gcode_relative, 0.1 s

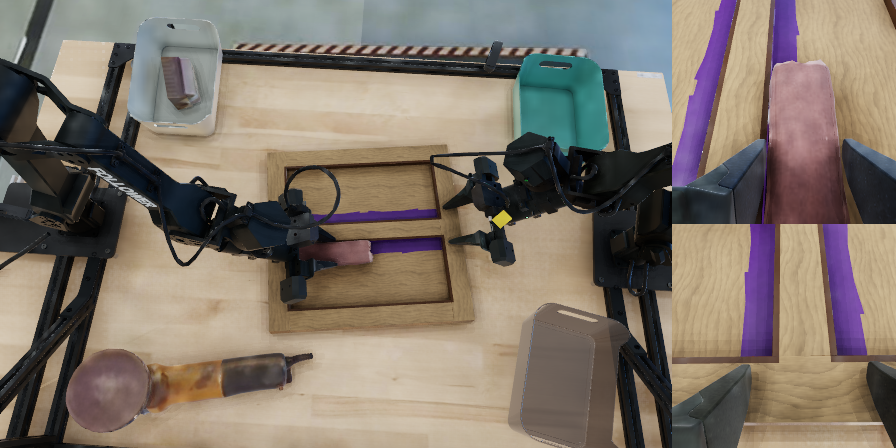R 29 -165 35, -9 71 -70, 99 12 0, 57. L -35 42 40, 9 -79 -61, -99 -12 0, 38. Camera -276 25 795, 36 1 -93, 6 -100 1

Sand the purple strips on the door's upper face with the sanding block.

T1 G91 G1 X0.0 Y0.0 Z0.0 A0.0 B0.0 C0.0 S55.5
T2 G91 G1 X0.5 Y-4.2 Z0.0 A-0.2 B0.0 C0.0 S0.0
